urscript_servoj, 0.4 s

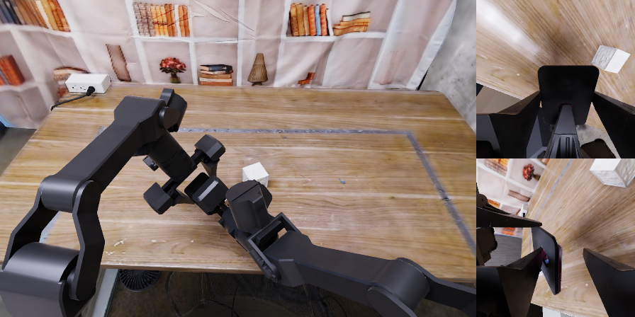R joints 41 110 60 21 6 71, 408 81 107, 73 50 -47, -15 -56 -82, 51. L joints -9 122 111 -71 21 -54, 428 116 128, 7 -38 -92, 67 -67 33, 60. Camera 50 28 644, 68 1 -73, 2 -100 0
servoj([0.7143, 1.9163, 1.0509, 0.3708, 0.1020, 1.2381]) # right
rq_move(104) # right
servoj([-0.1595, 2.1323, 1.9423, -1.2405, 0.3700, -0.9365]) # left
rq_move(77) # left

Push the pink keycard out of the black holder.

servoj([0.7137, 1.9016, 1.0206, 0.3732, 0.1109, 1.2380]) # right
rq_move(107) # right
servoj([-0.1657, 2.1240, 1.9333, -1.2357, 0.3698, -0.9418]) # left
rq_move(196) # left
